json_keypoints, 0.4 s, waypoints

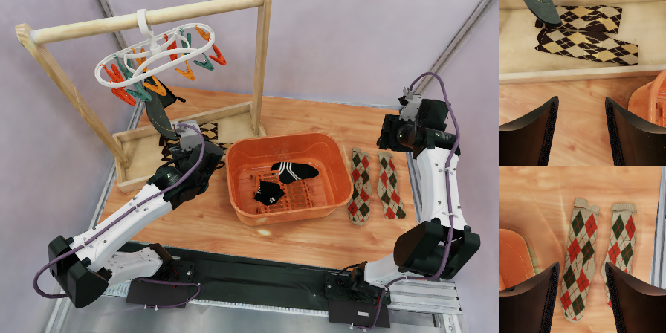R 408 -367 230, 69 0 -72, 0 -100 0, 50. L 292 224 226, 82 29 -49, 33 -94 -1, 52. Camera -118 36 944, 49 2 -87, 8 -100 2
{"right": {"points": [325.0, -367.3, 316.7, 408.1, -331.8, 230.3, 408.4, -401.9, 230.2]}, "left": {"points": [192.9, 188.8, 284.5, 303.4, 190.1, 225.6, 279.8, 257.9, 226.6]}}

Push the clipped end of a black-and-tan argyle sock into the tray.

{"right": {"points": [324.9, -367.3, 316.7, 408.1, -331.2, 230.4, 408.4, -402.5, 230.3]}, "left": {"points": [172.5, 191.9, 278.6, 285.5, 201.0, 225.6, 258.4, 266.6, 226.7]}}
